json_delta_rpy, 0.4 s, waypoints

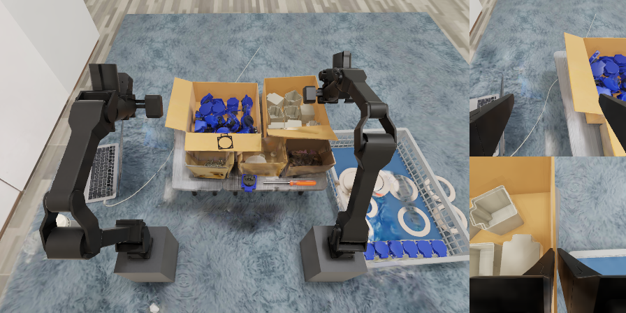R 533 -326 111, 53 2 -85, 2 -100 -1, 1. L 350 306 277, 77 -1 -64, -2 -100 -1, 86. Camera -197 15 822, 55 0 -84, 0 -100 0

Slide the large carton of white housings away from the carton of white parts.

{"right": {"position": {"x": 8.2, "y": -17.2, "z": -0.1}, "rotation": {"roll": -0.4, "pitch": 0.0, "yaw": -0.3}, "grip": 0.00}, "left": {"position": {"x": 0.0, "y": 0.0, "z": 0.1}}}
